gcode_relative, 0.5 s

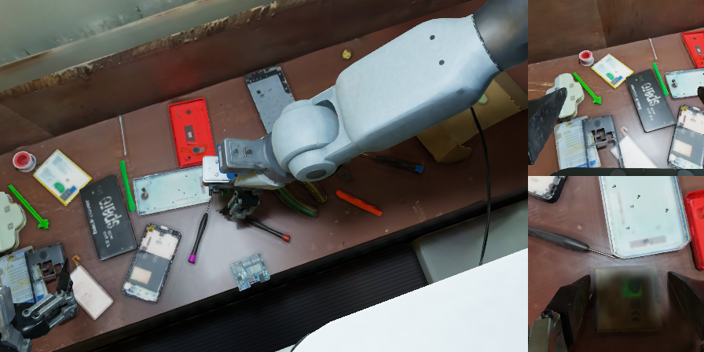R 346 51 12, 12 42 -90, 96 -27 0, 66. L 302 325 208, 78 -24 -58, -28 -96 1, 101. Camera 116 59 1029, 22 -8 -97, -35 -94 0

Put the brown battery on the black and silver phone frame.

T1 G91 G1 X-0.8 Y0.0 Z0.0 A0.0 B-0.1 C0.0 S45.4
